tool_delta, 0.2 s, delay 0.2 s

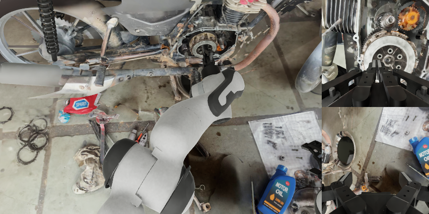R 505 796 228, -12 83 55, 40 55 -74, 85. L 200 797 687, -9 0 100, 0 100 0, 1. Camera 1233, 2 89 46, 100 -2 0

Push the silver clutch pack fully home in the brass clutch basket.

R500500500500500500500 L503504512500502500499
